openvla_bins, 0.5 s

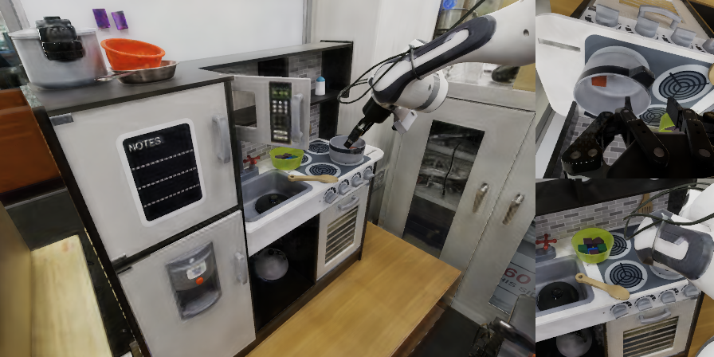R 276 -122 956, -34 59 73, -59 47 -66, 50. Camera 468, -4 -87 -50

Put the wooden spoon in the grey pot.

96 142 108 116 106 95 145
